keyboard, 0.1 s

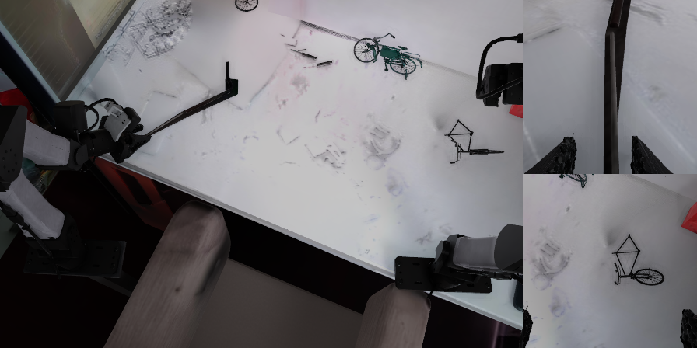R 438 661 444, 1 88 47, 100 0 -2, 94. L -299 958 520, 66 56 50, 60 1 -80, 37. Camera 973, 0 92 39, 100 1 0

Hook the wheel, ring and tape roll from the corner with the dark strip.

L> x1
